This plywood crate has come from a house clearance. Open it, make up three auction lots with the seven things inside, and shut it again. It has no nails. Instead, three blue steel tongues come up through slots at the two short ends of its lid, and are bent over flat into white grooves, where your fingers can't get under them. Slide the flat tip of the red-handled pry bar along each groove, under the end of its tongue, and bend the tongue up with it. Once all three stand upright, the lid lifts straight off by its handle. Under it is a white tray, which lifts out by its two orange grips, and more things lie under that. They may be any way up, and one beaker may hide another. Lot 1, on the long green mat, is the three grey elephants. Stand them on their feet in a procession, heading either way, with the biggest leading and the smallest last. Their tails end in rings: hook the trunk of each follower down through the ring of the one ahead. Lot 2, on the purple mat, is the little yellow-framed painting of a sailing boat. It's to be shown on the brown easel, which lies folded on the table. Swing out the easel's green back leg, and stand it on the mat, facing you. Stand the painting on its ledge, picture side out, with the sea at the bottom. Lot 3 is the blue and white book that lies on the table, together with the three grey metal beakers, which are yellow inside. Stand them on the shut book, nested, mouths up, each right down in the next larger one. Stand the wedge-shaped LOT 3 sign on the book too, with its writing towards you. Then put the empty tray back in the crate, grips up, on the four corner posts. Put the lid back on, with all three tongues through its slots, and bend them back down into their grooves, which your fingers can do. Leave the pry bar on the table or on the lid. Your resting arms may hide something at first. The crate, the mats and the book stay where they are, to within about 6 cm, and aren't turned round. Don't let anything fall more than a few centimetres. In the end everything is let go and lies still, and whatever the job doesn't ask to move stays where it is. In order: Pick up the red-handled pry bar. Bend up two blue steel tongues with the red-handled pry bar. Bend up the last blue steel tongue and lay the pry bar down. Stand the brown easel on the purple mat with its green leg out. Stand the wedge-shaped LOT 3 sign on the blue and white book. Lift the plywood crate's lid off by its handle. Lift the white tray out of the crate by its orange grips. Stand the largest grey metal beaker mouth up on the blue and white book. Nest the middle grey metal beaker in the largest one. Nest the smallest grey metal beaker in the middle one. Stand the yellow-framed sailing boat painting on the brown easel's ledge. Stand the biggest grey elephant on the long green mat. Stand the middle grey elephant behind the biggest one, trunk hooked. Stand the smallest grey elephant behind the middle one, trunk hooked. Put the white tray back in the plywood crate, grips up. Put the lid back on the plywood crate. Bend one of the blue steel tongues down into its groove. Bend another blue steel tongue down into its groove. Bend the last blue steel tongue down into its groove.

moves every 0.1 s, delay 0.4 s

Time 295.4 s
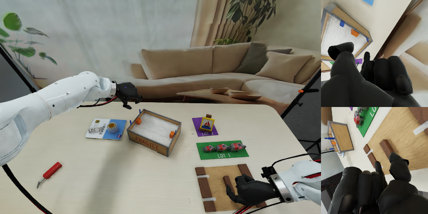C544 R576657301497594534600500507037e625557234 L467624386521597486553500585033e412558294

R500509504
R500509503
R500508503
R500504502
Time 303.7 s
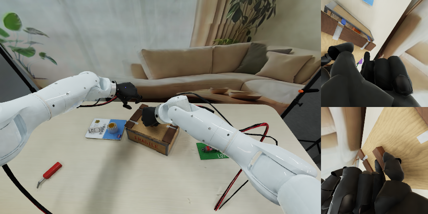C544 R494636373515594531589500455017e574587286 L467624386521597486553500585033e412558294

R501502507
R501502506
R502502503
R503502501
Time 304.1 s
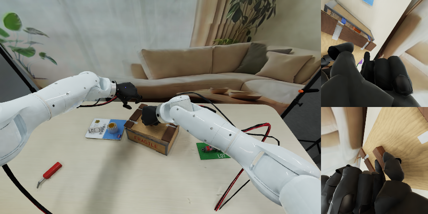C544 R493634373511594532590504457017e574587286 L467624386521597486553500585033e412558294

R503502501
R503502501
R503502501
R503502501
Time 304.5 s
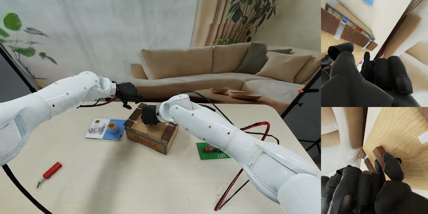C544 R493634374511594532590504457017e574586286 L467624386521597486553500585033e412558294

R503502501
R502502500
hold
hold
R504500499
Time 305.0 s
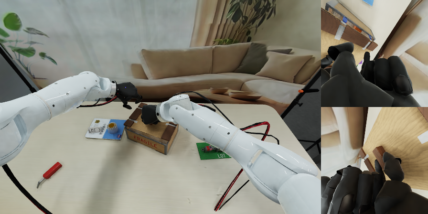C544 R493634374511594532590504456017e574586286 L467624386521597486553500585033e412558294

R506499498500500501490
R505499498
R501499498500499503490
R498497499500498504490
R499498500500498504490
R500498501501499505490
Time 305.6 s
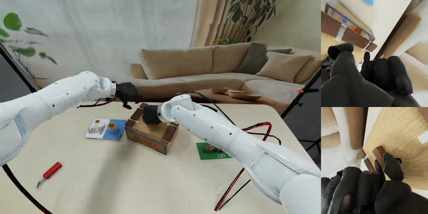C544 R495635374511594532590504456017e575586286 L467624386521597486553500585033e412558294

R501499501
hold
hold
hold
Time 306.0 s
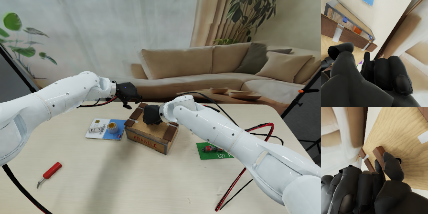C544 R494634374505594533591510459017e577586285 L467624386521597486553500585033e412558294

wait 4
R497500501
R494500502500501499490
R494500502
R494500503
R495501504500501499490
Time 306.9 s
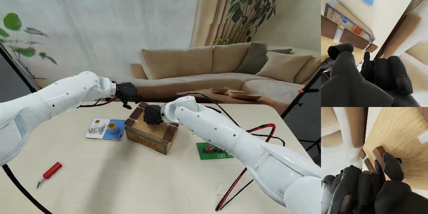C544 R494634374503594533590511459017e577587285 L467624386521597486553500585033e412558294

R495500502
R496499501
hold
hold
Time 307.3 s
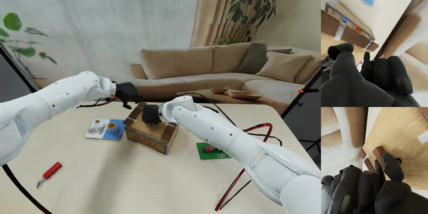C544 R492634375505594533590510457017e575587286 L467624386521597486553500585033e412558294

hold
hold
R500503500500501500490
R500506500
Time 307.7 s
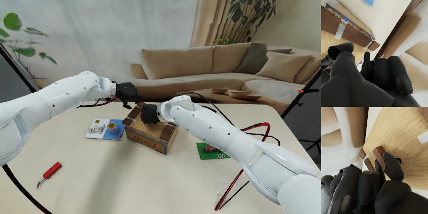C544 R491634375505594533590510457017e574587286 L467624386521597486553500585033e412558294

R500507499
R500507499
R499507499
R499507499
R499507499
R500506499
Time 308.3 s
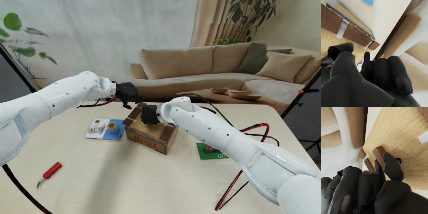C544 R492636375505594533589510456017e573587286 L467624386521597486553500585033e412558294

R500505499
R500503499
hold
hold
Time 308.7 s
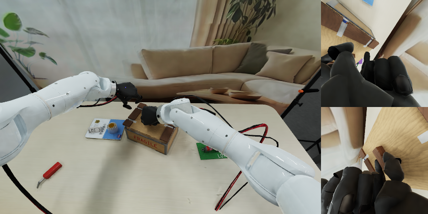C544 R491638375505594533589510456017e573588286 L467624386521597486553500585033e412558294

hold
R500506499
R500509499
R500508499
R499506499
R499507499
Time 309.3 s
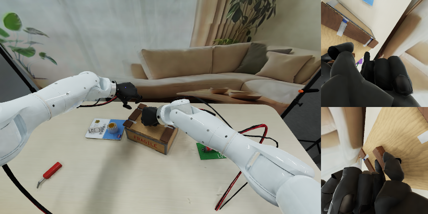C544 R491639375505594534589511456017e573588286 L467624386521597486553500585033e412558294

R500508499
R500508499
R500507500
R499505499
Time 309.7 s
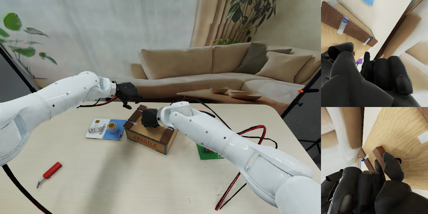C544 R491642375505594533589510456017e572589285 L467624386521597486553500585033e412558294

R500502499
R500502499
R500502499
R500502499
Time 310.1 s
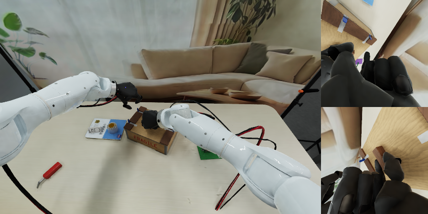C544 R491644375505594533589511456017e571589285 L467624386521597486553500585033e412558294

R500502499
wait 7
R500501499499500500530 L500500500500500500507
R500501499499500500530 L500500500500500500507
R500501499499500500518
hold
R501501499
R501502499
R501502499
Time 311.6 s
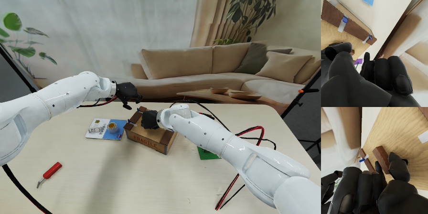C544 R491644375505594533589511456037e571589285 L467624386521597486553500585038e412558294

R501487494500501500500 L499504508505498500500
R502473489 L499507516510496501500
R501469492501501501500 L500508513509496502500
R509477496501509504500 L502509515510496502500
R518485496500516507500 L502511520513495502500
R522491495500518508500 L500514522514493502500
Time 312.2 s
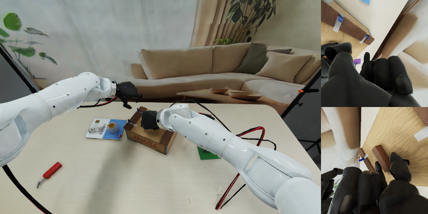C544 R491640372506595532589509456039e573590284 L466625390521598495550494586038e412559294

R522494497501517507500 L498514522514493503500
R522496497500517507500 L499515522513494503500
R523496497500518508500 L500516522513494503500
R523496497500518508500 L500521513509495502500
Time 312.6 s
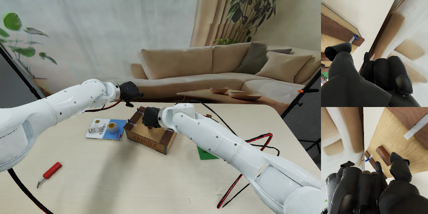C544 R497634370505595531578516440039e578594278 L467628399518597515543479588038e415563295

R522497497500518507500 L502526503504497501500
R522496498500518507500 L500517500
R522496497500517507500 L498506500
R523496497500518507500 L497500501
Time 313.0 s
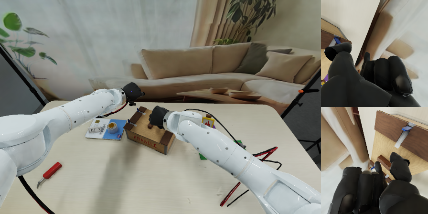C544 R506634368503596529559522422039e581599270 L468634407513593533537465586039e422569296

R523496497500518507500
R521496498501517507500
R517496499501514506500
R513496499500511505500
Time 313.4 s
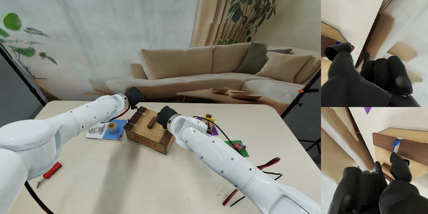C544 R515634367501596528534526410039e582604264 L468638407512593534537464586039e425572295

R507500501501507503500
R503503502501503502500
R502506501500502501500
R502505502
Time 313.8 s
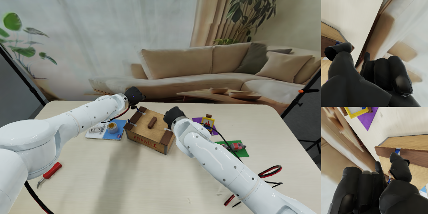C544 R522634365499596528512528405039e581606259 L468638407512593534537464586039e425572295

R501504503501502501500
R501504503501503501500
R501503502
hold
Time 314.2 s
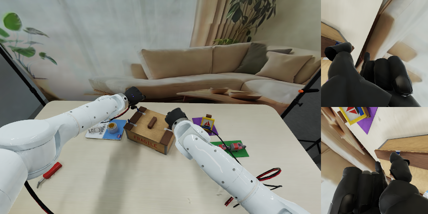C544 R522637365498596528509528404039e580607258 L468638407512593534537464586039e425572295

R501498502
R501497502
R501497502
R501497502
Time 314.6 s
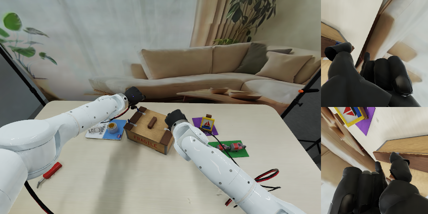C544 R522639365498596528507528404039e579608258 L468638407512593534537464586039e425572295

R501497502
R501497502
R501497501
R501498501
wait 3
R496499504 L505501497499501500500
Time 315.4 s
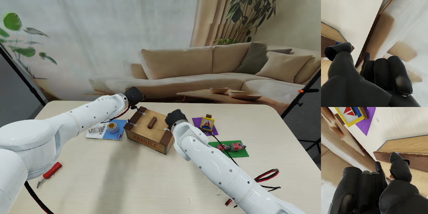C544 R522638366498596529506529404039e579608258 L468638407512593534537464586039e425572295

R492499508 L509503493
R488500507 L513503492
R488501505 L514503492
R487502504 L516503492
R487502504 L515503493
R488504504 L514504494
